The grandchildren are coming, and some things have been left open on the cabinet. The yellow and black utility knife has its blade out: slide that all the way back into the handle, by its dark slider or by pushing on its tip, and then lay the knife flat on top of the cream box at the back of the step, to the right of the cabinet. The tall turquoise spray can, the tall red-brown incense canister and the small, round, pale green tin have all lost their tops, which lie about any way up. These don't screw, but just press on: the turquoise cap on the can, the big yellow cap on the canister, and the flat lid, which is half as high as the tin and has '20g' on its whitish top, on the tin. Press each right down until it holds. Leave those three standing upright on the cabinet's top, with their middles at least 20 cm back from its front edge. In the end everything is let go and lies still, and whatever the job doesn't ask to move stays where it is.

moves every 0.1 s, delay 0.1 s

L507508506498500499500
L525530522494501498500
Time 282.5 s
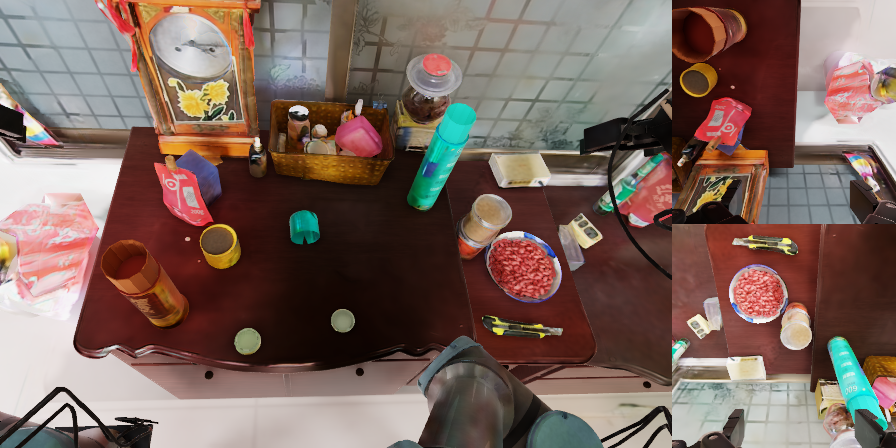C559 R609611352501588548400503497088 L401614346498588547400500496088

L552563541488501496500
L584602554481502494500
L574591546484502495500
L594618542479502495500
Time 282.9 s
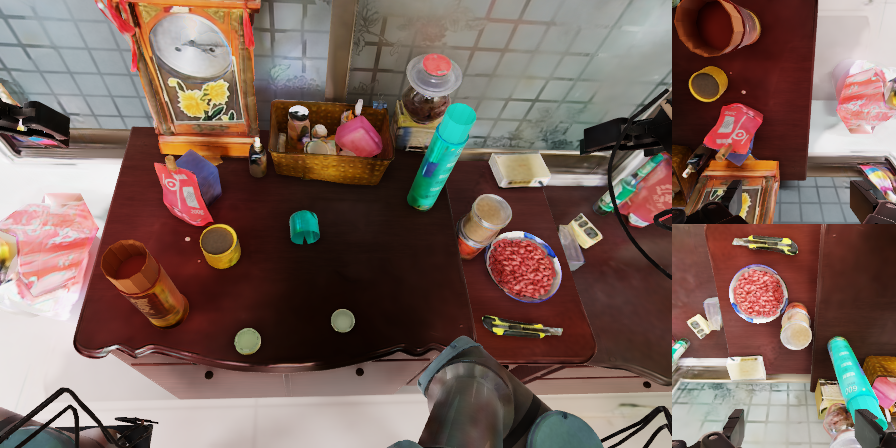C559 R609611352501588548400503497088 L412626354501592539400502497088

L571591527484501497500
L587616519480500498500
L566590510485500499500
L579613500481500500500
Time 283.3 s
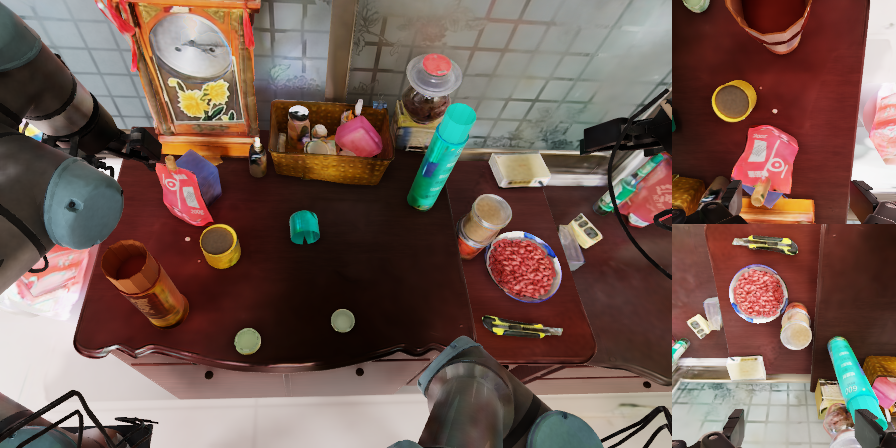C559 R609611352501588548400503497088 L432651361504597524400505498088

L559586496486500501500
L565601486483500502500
L561601478483499503500
L552589477485499503500
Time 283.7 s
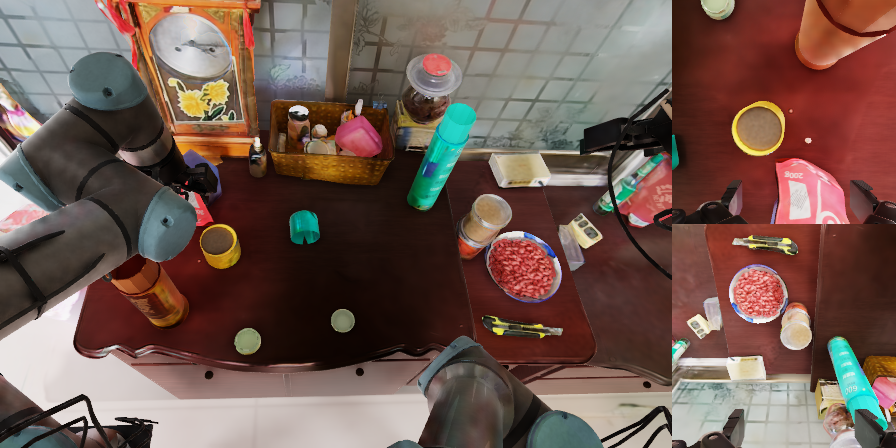C559 R609611352501588548400503497088 L448675361503599511400503497088

L537565481489499503500
L522541487493499502500
L512522492497500501500
L506511496
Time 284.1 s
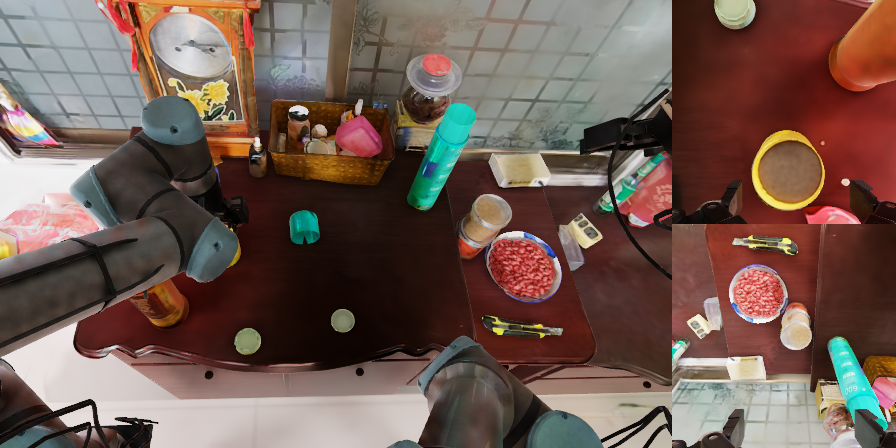C559 R609611352501588548400503497088 L458692356500600501400500496088

L503505498
L501502499
hold
hold
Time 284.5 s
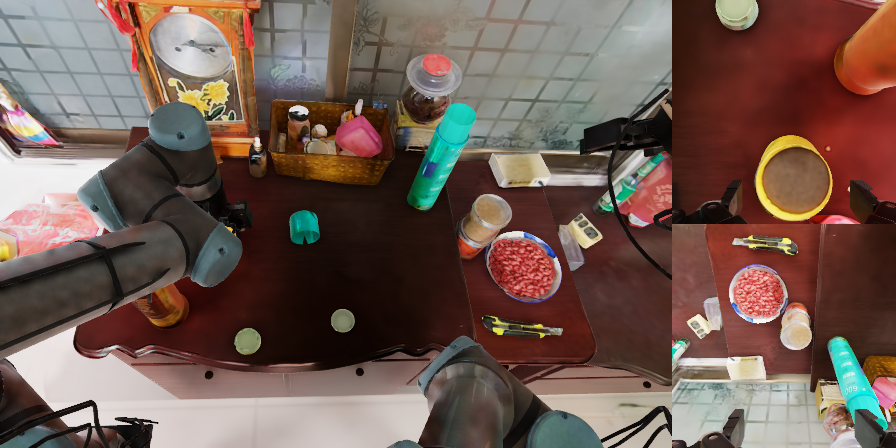C559 R609611352501588548400503497088 L459694355500600500400500496088

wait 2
L499505503
L499510505
L499515505
L499519505
L499522503
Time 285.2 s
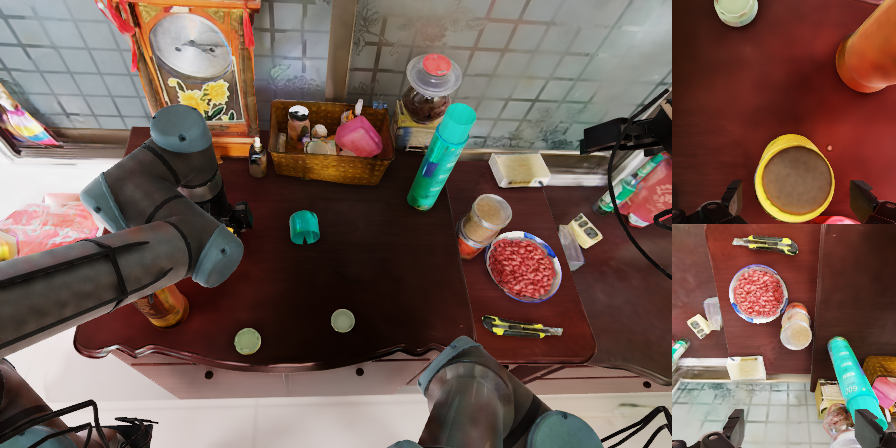C559 R609611352501588548400503497088 L459696356500600500400500496088

L499523502
L499524501
L499524501
L499522501
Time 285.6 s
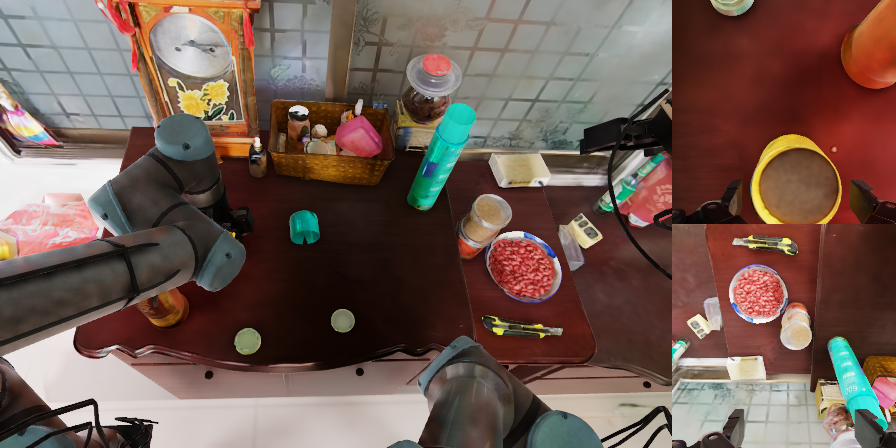C559 R609611352501588548400503497088 L459701356500600500400500496088

L499520500
L499515500
L499512500
L499508500500500500460
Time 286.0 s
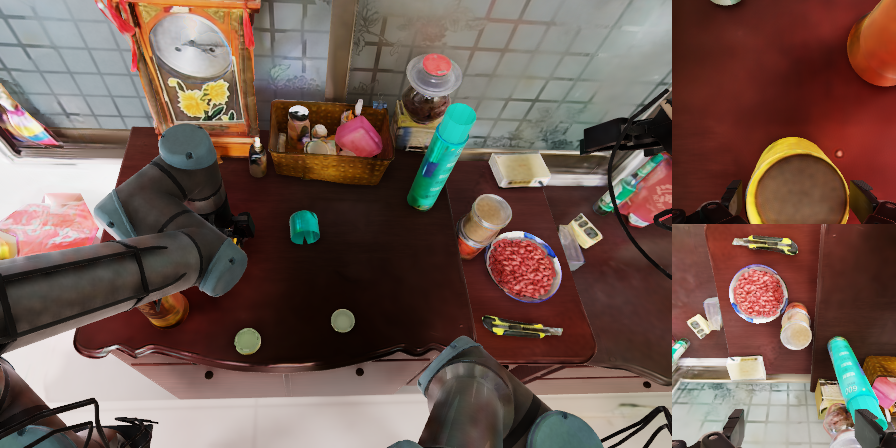C559 R609611352501588548400503497088 L459706356500600500400500496088

L499505500500500500460
L499503500500500500460
hold
L499501500499500500460
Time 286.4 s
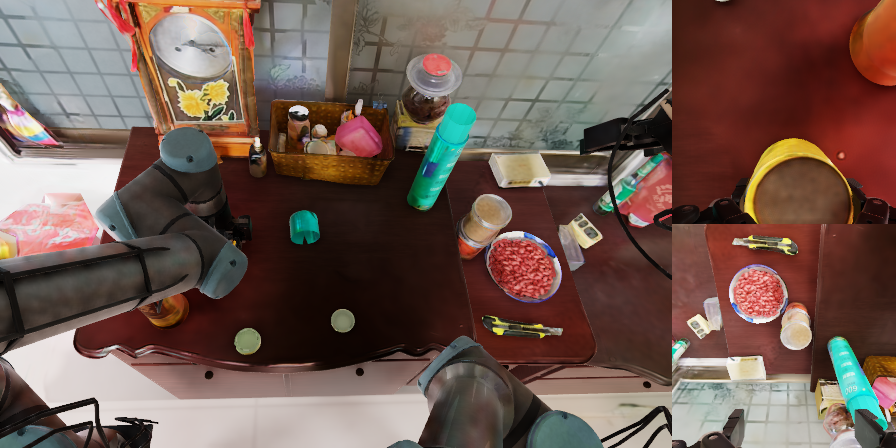C559 R609611352501588548400503497088 L459708356500600500400500496077

L499501500499500500460
L499489500499500500460
L499478500
L496457496
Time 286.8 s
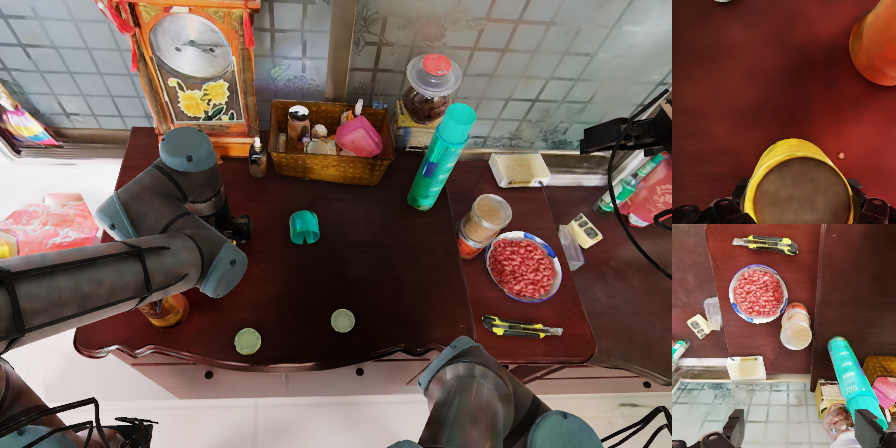C559 R609611352501588548400503497088 L459707356500600500400500496076

L495439494
L492427490
L489419487
L488415486501500500460
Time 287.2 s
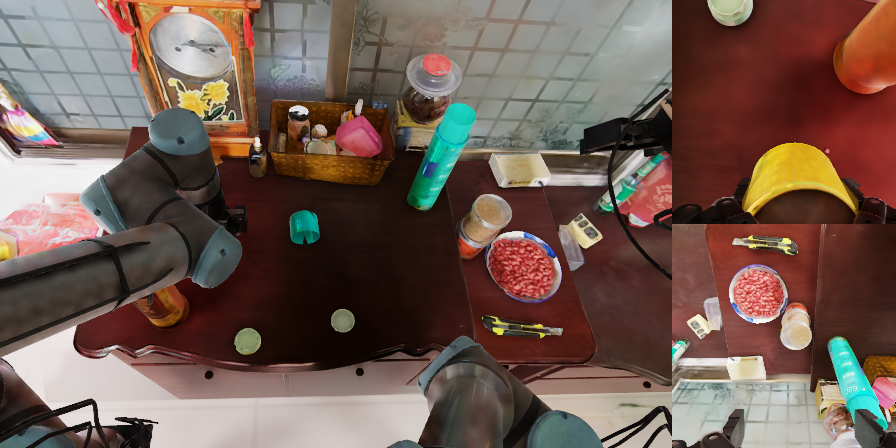C559 R609611352501588548400503497088 L458695355500600499400500496074

L487413484501500500460
L486412484501500500460
L486412484
L486413484
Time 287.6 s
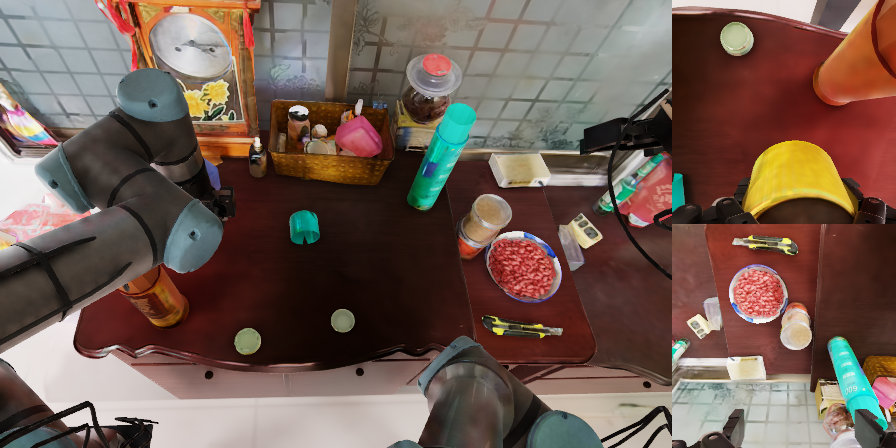C559 R609611352501588548400503497088 L455675351500600500400500496074

L486414484
L487425485
L489436487
L492455491
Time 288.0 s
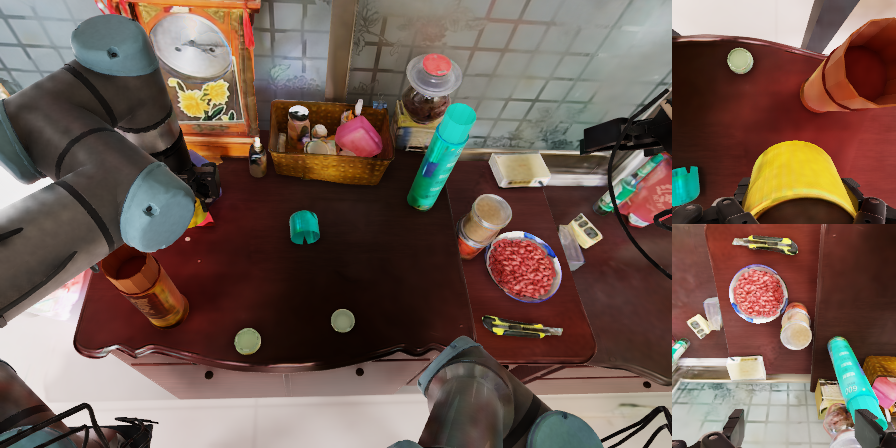C559 R609611352501588548400503497088 L452656348500600500400500496074

L495471495
L497483497
L498491499
L499494500
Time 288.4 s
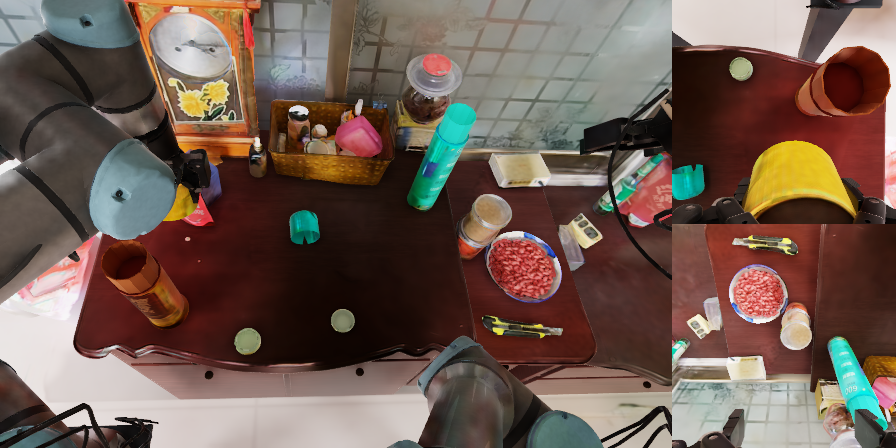C559 R609611352501588548400503497088 L450647346500600500400500496074

L499496500
L499497500
hold
hold
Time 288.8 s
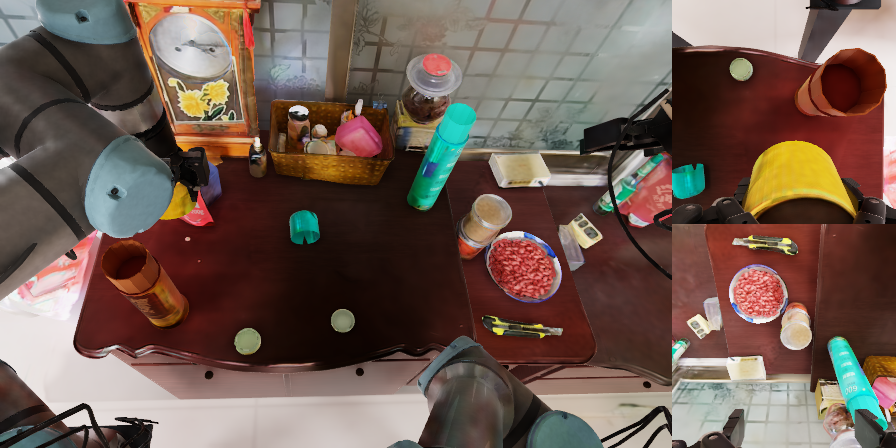C559 R609611352501588548400503497088 L450646346500600500400500496074

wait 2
L492498490
L473492466
L454488443
L449489437
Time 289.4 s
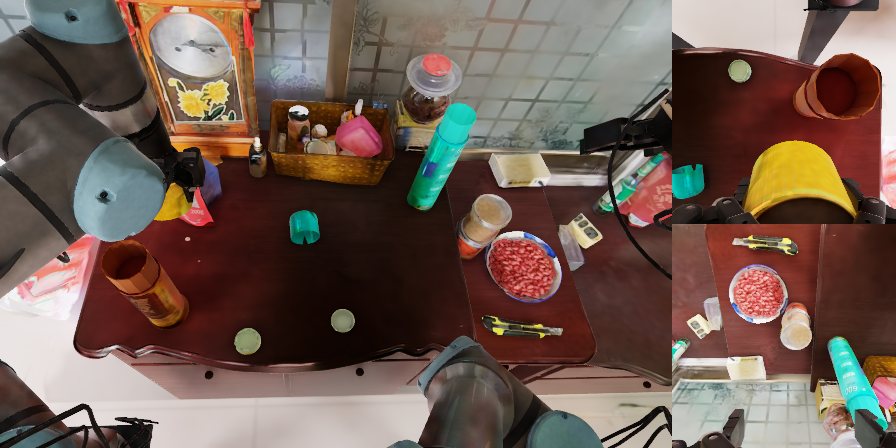C559 R609611352501588548400503497088 L448645343500600500400500496074

L459493449
L473497465
L485500480
L493501490
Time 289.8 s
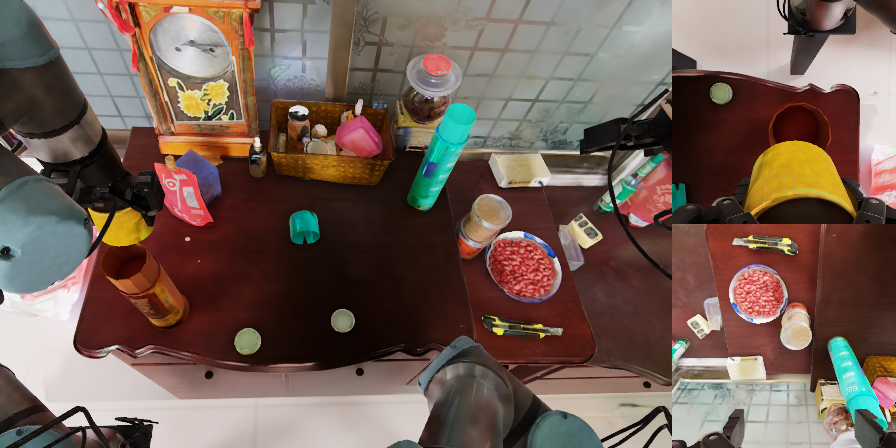C559 R609611352501588548400503497088 L437642331500600501400500496074

L497501495
L498501498
L499501499
hold
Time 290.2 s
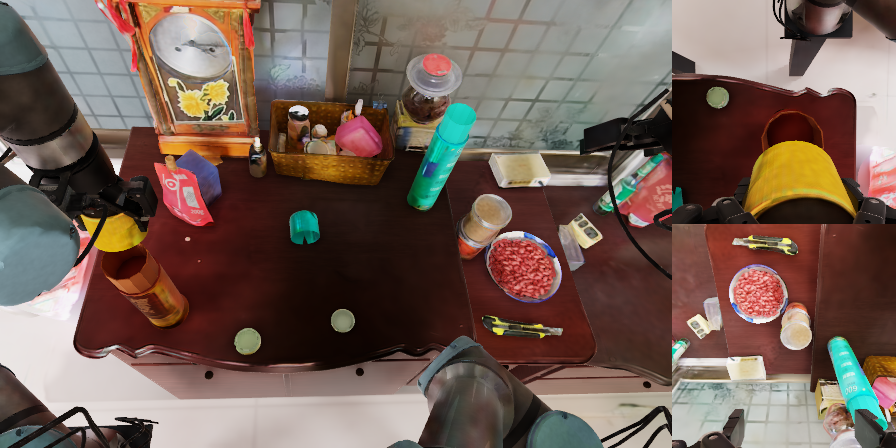C559 R609611352501588548400503497088 L436642329500600500400500496074

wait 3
L501503498505505500490
L503508495517515500490
L506512494529525500490
L507514495532527499490
L506511497526522499490
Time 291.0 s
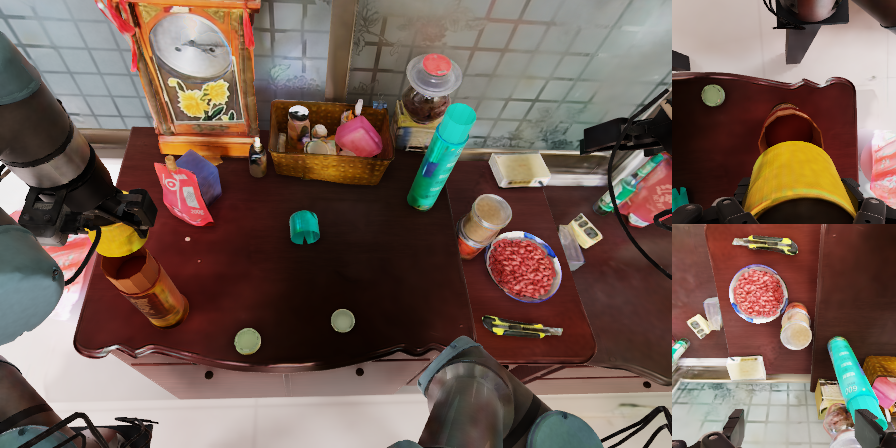C559 R609611352501588548400503497088 L436644328501599511400500506074

L505507499518514499490
L503504500510508499490
L502501500505504500490
L501500500503502500490
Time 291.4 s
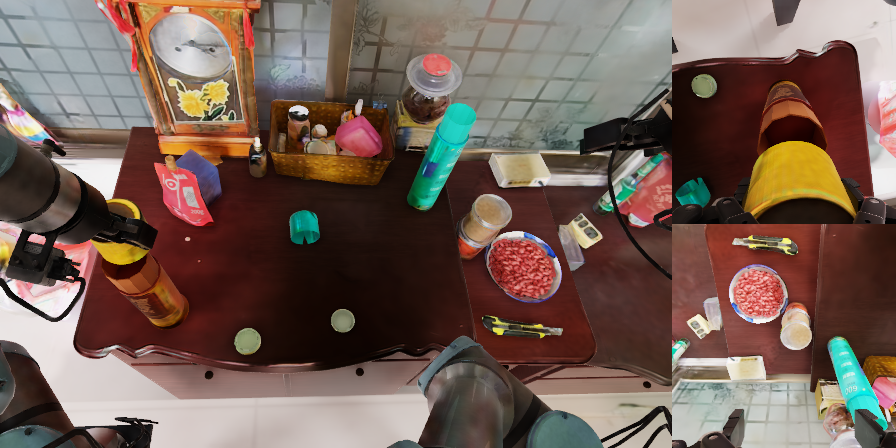C559 R609611352501588548400503497088 L437646328505596528402499521074

hold
hold
hold
hold
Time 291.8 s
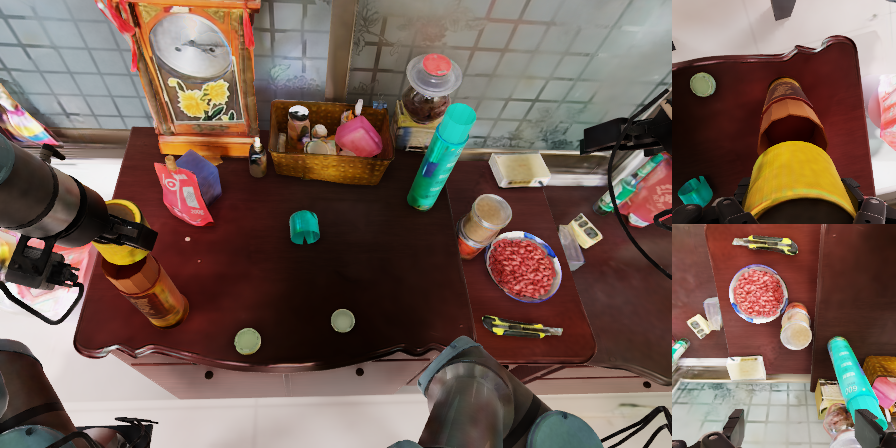C559 R609611352501588548400503497088 L437646328505595530403498522074

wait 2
L499501496
L499502492
L498503489
L497504486
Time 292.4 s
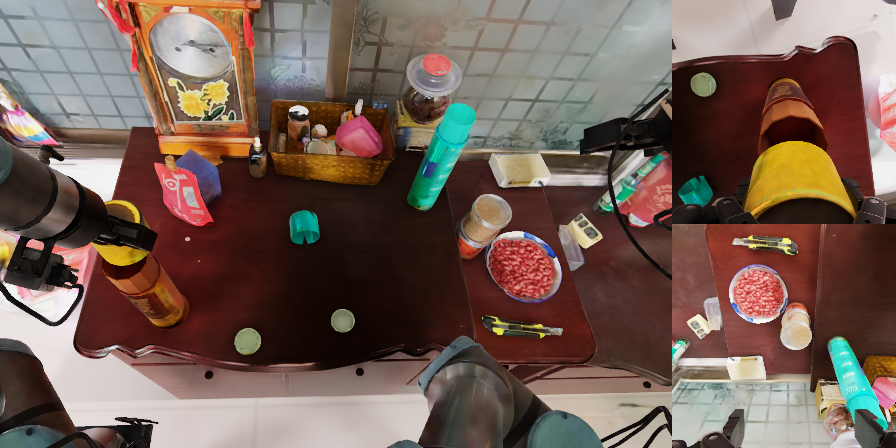C559 R609611352501588548400503497088 L437646327505595530402499522074

L497504487
L497505488
L498506489
L498508492
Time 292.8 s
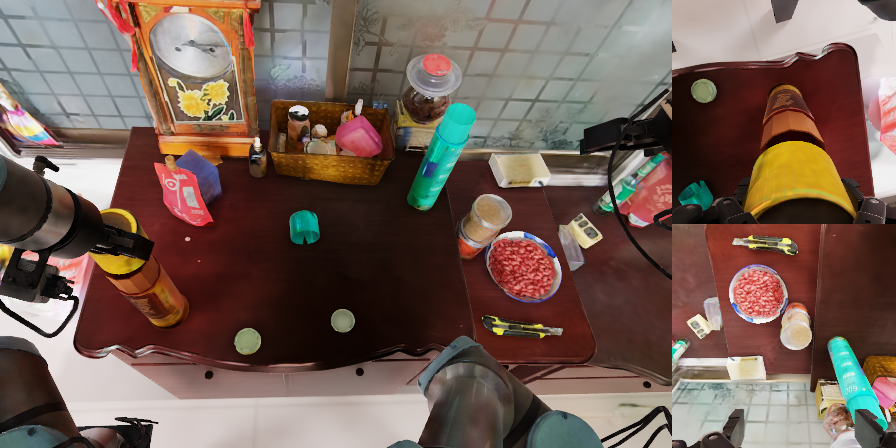C559 R609611352501588548400503497088 L436647324505595530402499522074

L499510494
L499510496
L499510498
L500510499
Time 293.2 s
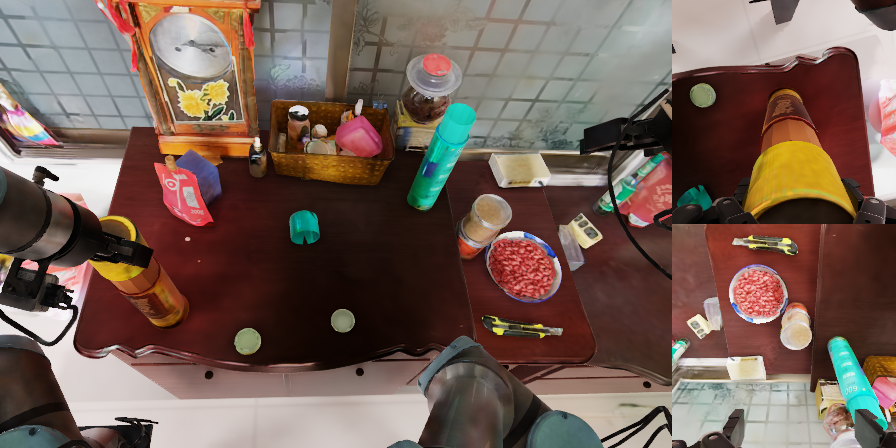C559 R609611352501588548400503497088 L436649322505595530402499522074

L500510499
L500512500
L500514500
L500515500
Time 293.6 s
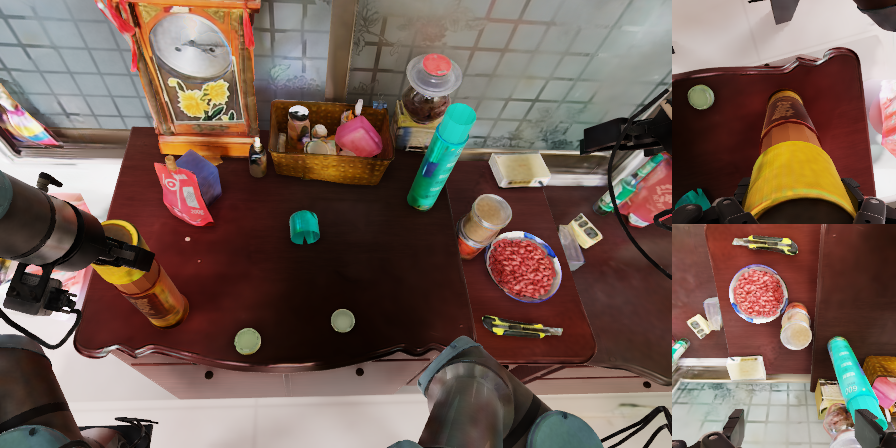C559 R609611352501588548400503497088 L436652322505595530402499522074

L500516500
L500516500
L500517500
L500517500
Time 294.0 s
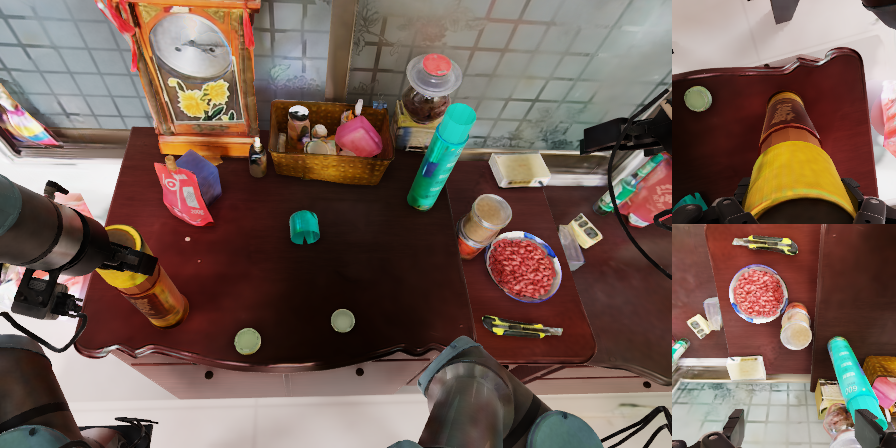C559 R609611352501588548400503497088 L436655322505595530402499522074

L500517500
L500517500
L500517500
L500517500
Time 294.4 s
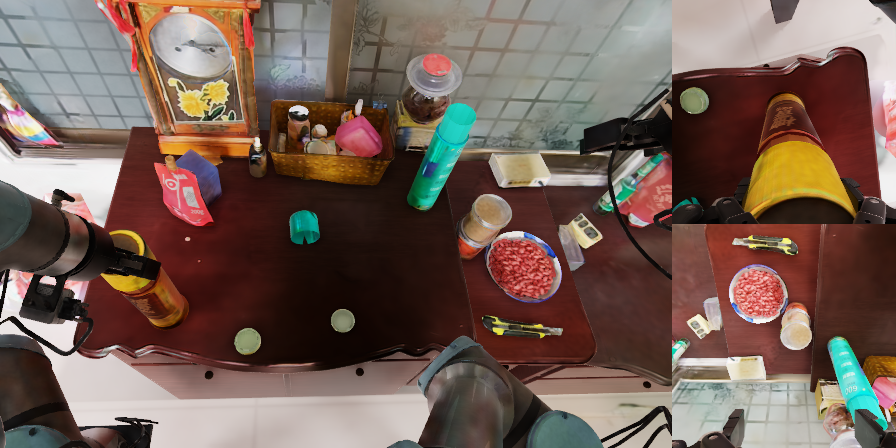C559 R609611352501588548400503497088 L436659322505595530402498522074

L500514499
L500512499
L499509499
L500507500
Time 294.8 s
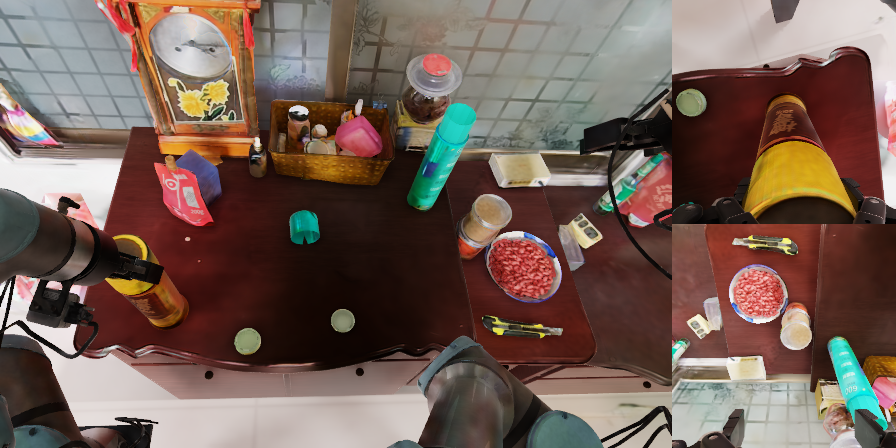C559 R609611352501588548400503497088 L436663322505595530402499522074

L500505500
L500504500
L500504500
L499504500
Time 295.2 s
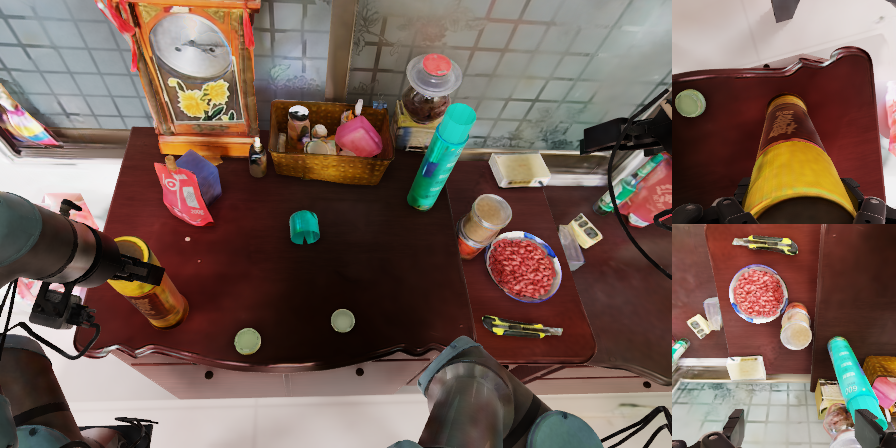C559 R609611352501588548400503497088 L436664322506595530402499522074

L499504499
L499504499
L499504499
L499503499
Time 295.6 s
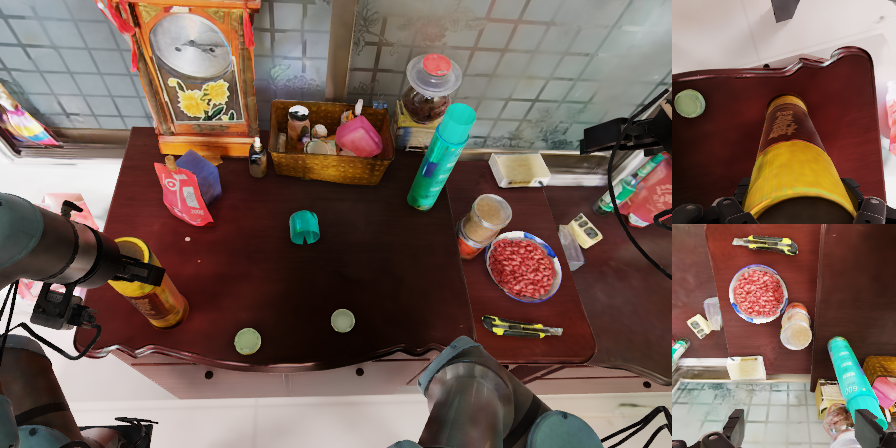C559 R609611352501588548400503497088 L436665322505595530402499522074

L500502500
hold
L500502500
L500503500
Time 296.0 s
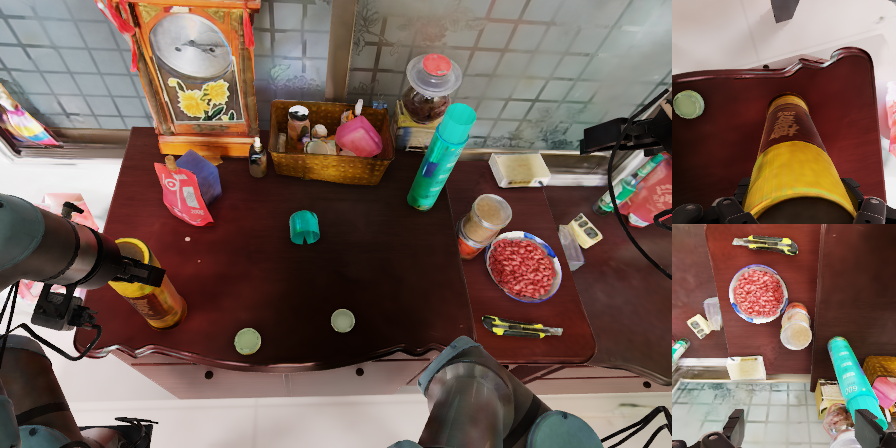C559 R609611352501588548400503497088 L436665322505595530402499522074

L500503500
L499503499
L499504499
L500500500
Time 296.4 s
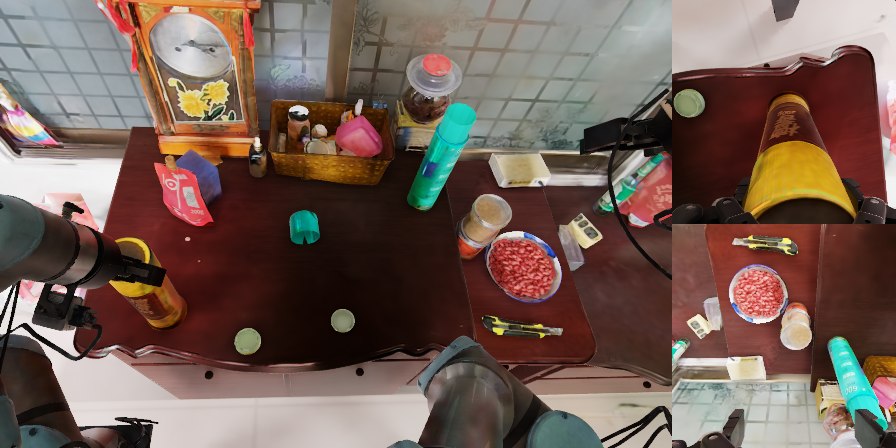C559 R609611352501588548400503497088 L436665322506595530402499522074

hold
L500499500
L500498500
L500497499
L499496499
L499496500
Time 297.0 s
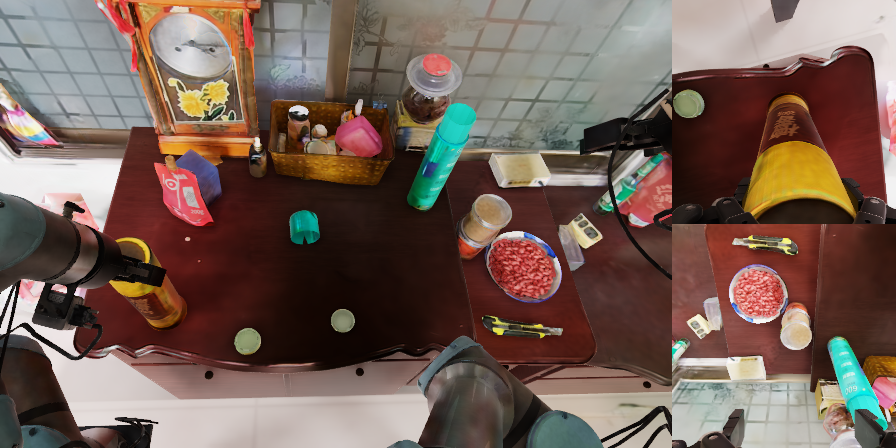C559 R609611352501588548400503497088 L436665322505595530402499522074

L500494500
L500492500
L500480500
L500469500
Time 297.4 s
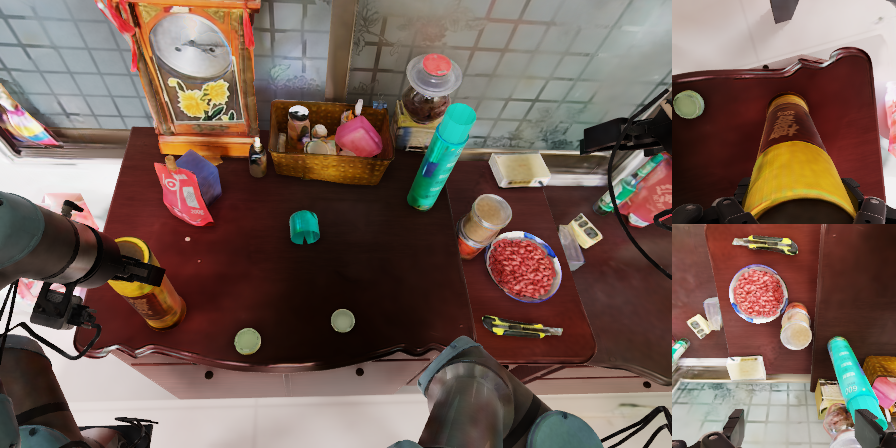C559 R609611352501588548400503497088 L436664322505595530402498522074

L501471501
L501477501
L501486501
L500492500
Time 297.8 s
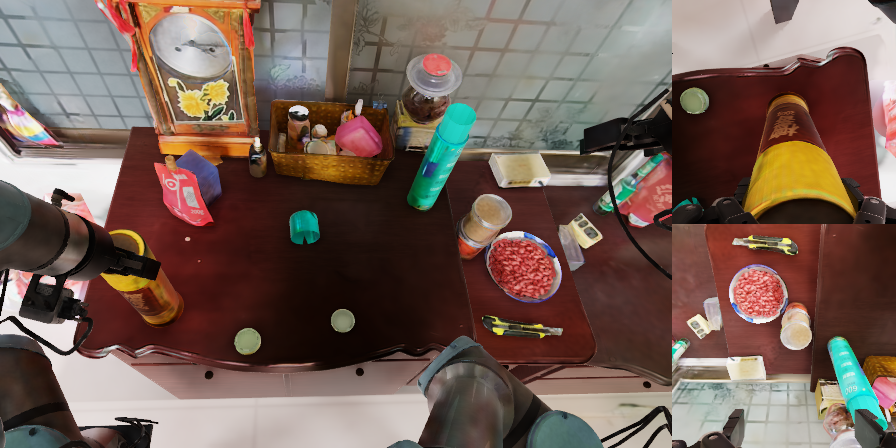C559 R609611352501588548400503497088 L436658322505595530402498522074

L500495500
L500497500
hold
hold
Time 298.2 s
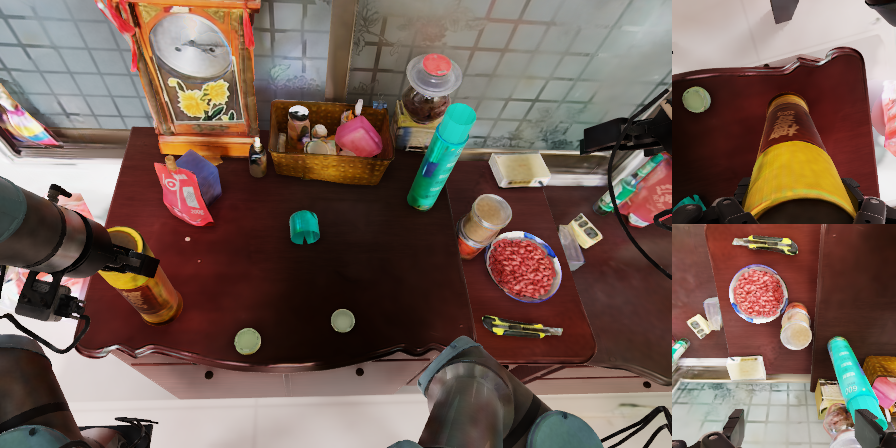C559 R609611352501588548400503497088 L436657322505595530402498522074

hold
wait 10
L499499505501498499490
L495496517501492499490
L487493536500484500490
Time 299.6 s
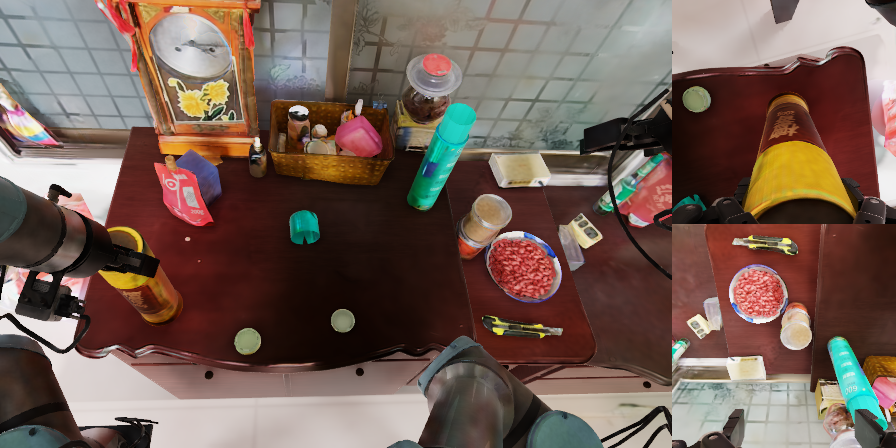C559 R609611352501588548400503497088 L436657323505595530402499522074

L476492557500476500490
L462494577500469500490
L447501591500465500490
L434508594500464500490
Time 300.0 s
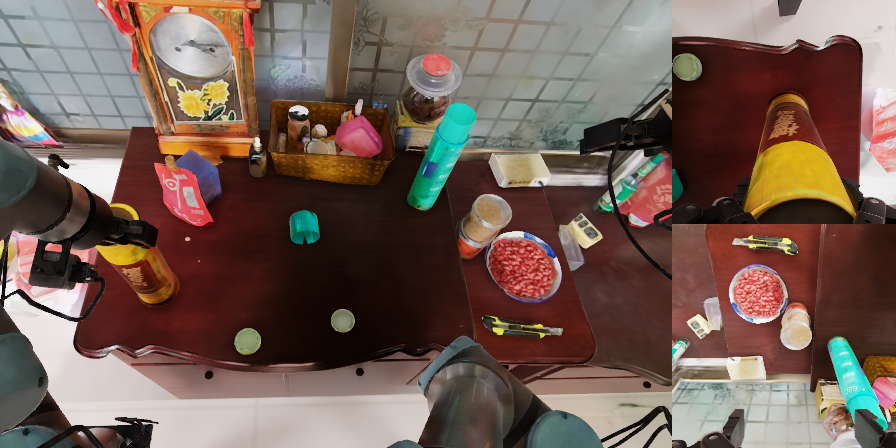C559 R609611352501588548400503497088 L432655334500595530400499504074

L429514587500467500490
L437515569500474500490
L454512546500482500490
L471507527500489500490
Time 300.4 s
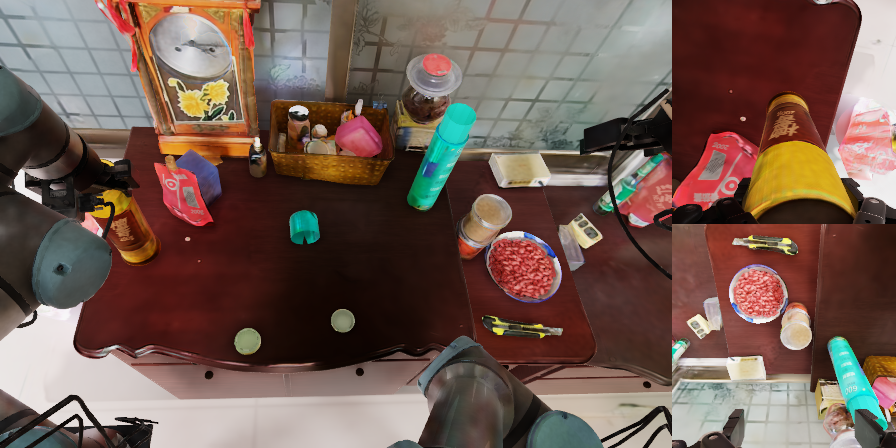C559 R609611352501588548400503497088 L417658355492595529403498477074

L484504514500494500490
L492501507
L496500504
L498499503
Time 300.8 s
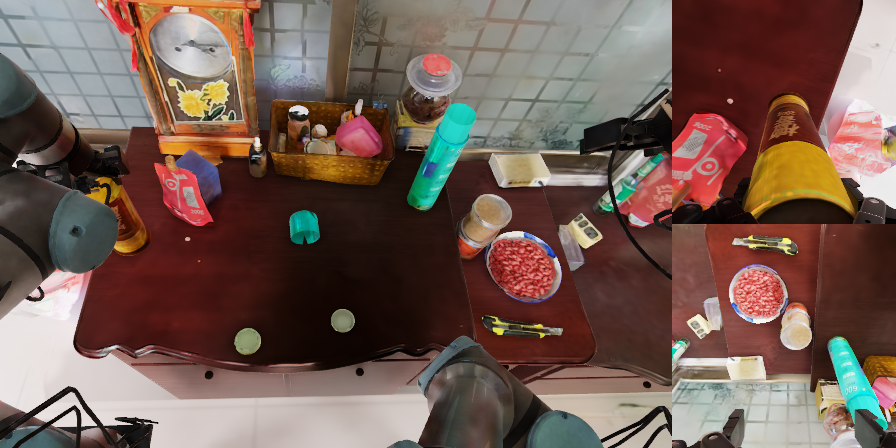C559 R609611352501588548400503497088 L412660360490595528405498470074

L500498502
hold
hold
hold
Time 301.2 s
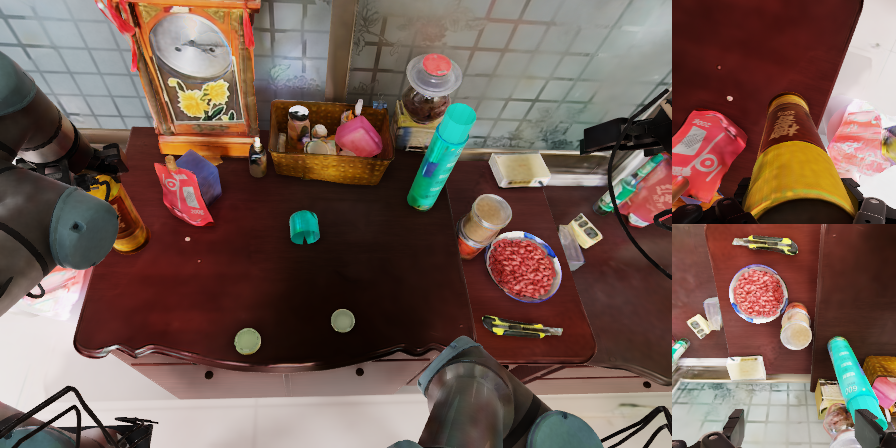C559 R609611352501588548400503497088 L412659361489595528405498470074

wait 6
L499505500
L499510500
L499514500
L499517500
L499516500
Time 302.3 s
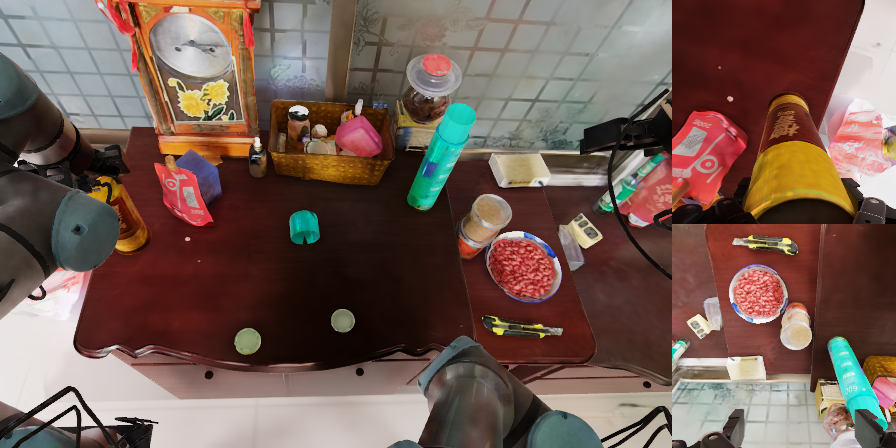C559 R609611352501588548400503497088 L412660361490595528405499470074

L499514499
L499511499
L499509500
L499506500500500500514
